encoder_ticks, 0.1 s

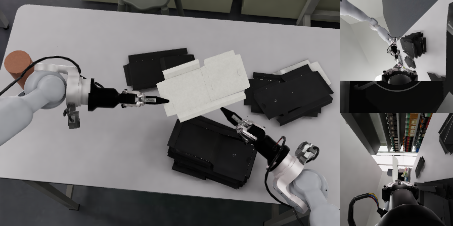R joints -45 34 -12 87 130 -30 -36, 534 -137 176, 52 83 18, 16 11 -98, 0. L joints -5 -38 55 -84 55 -39 -29, 525 8 205, 15 -97 -18, 33 22 -92, 0. Camera 141 -54 1117, 36 5 -93, 14 -99 0
1533,2434,1913,3041,3525,1711,1640,0,1986,1618,2677,1088,2677,1608,1713,0

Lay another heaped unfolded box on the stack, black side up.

1533,2434,1911,3040,3525,1712,1639,26,1984,1617,2679,1088,2677,1608,1712,0
